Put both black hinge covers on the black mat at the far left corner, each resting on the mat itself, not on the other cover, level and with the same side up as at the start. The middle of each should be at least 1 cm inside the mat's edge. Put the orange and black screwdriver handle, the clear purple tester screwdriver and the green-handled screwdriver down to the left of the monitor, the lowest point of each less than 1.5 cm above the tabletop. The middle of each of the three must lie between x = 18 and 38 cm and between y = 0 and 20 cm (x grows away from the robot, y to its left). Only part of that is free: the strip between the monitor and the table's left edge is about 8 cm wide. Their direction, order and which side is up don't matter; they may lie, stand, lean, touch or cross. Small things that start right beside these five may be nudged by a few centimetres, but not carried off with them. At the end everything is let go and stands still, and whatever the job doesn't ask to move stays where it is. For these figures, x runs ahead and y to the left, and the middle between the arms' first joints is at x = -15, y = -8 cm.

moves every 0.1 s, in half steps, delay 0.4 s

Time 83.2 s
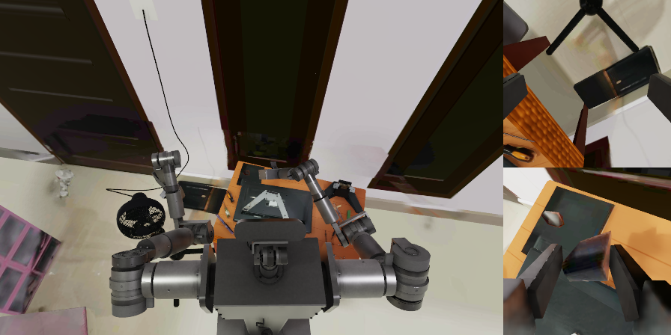C557 R509823449462579548592527528032e590795360 L405819412502600499426502568080e428794358

R500506519e501482517
R501500509e500494506
hold
hold
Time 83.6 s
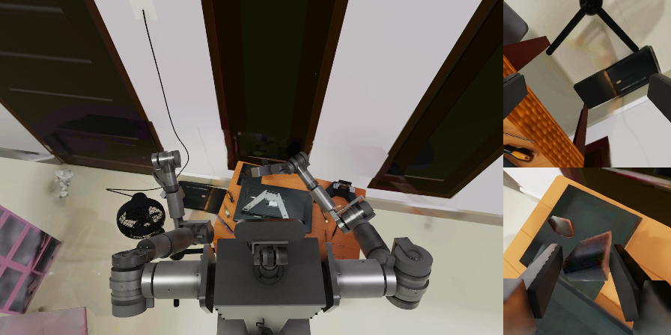C557 R504828455462581545591524533032e590787368 L405819412502600499426502568080e428794358

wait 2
R497510501
R494520504
R492526504
R493524502
R495524503
